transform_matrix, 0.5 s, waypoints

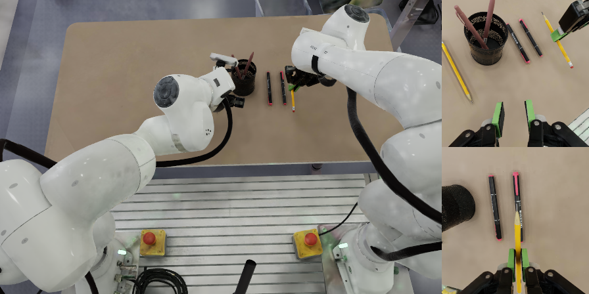R 486 -216 83, 2 30 -95, -5 -95 -30, 6. L 401 -22 148, 39 -46 -79, -40 -86 31, 28. Camera -178 18 1119, 41 0 -91, -3 -100 -2
right matrix: 0.999 -0.050 0.017 0.486 -0.052 -0.953 0.299 -0.216 0.001 -0.299 -0.954 0.083; gripper: 0.006
left matrix: 0.828 -0.401 0.392 0.401 -0.198 -0.863 -0.464 -0.022 0.525 0.306 -0.794 0.148; gripper: 0.028

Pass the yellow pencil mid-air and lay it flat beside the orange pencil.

right matrix: 0.999 -0.031 0.014 0.419 -0.033 -0.895 0.445 -0.092 -0.001 -0.445 -0.896 0.098; gripper: 0.000
left matrix: 0.962 -0.071 0.263 0.329 0.068 -0.872 -0.485 -0.011 0.264 0.485 -0.834 0.138
